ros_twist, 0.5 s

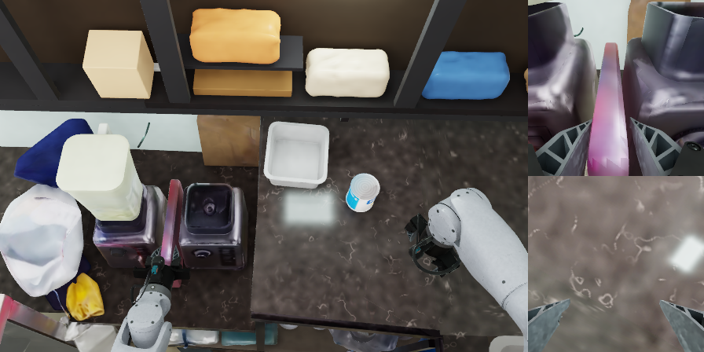R 390 -380 310, 0 1 -100, 85 52 1, 82. L 427 255 176, 88 1 -47, 1 -100 0, 35. Camera 25 -7 1437, 45 1 -89, 3 -100 0

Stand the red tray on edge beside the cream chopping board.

right_twist: {linear: {x: 0.000, y: 0.000, z: 0.000}, angular: {x: 0.00, y: 0.00, z: 0.00}}
right_gripper: {position: 0.083}
left_twist: {linear: {x: -0.081, y: -0.002, z: 0.040}, angular: {x: 0.00, y: 0.00, z: 0.00}}
left_gripper: {position: 0.035}
